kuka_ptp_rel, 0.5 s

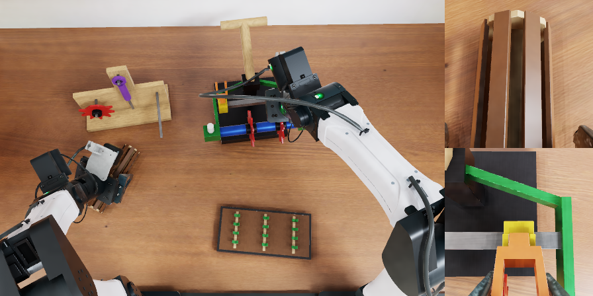R joints 25 103 85 -42 10 17, 422 -82 162, 53 4 -85, 10 -99 1, 25. L joints 29 91 34 -8 32 48, 308 314 28, 58 -30 -76, -45 -89 0, 72. Camera 25 41 881, 37 2 -93, 0 -100 -2

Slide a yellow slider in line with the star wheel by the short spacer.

R: PTP_REL {A1 0.04, A2 -0.19, A3 -0.29, A4 0.15, A5 0.16, A6 0.07}
R: GRIP(23.3)
L: PTP_REL {A1 -0.08, A2 -0.12, A3 -0.28, A4 -0.14, A5 -0.10, A6 -0.09}
L: GRIP(72.5)
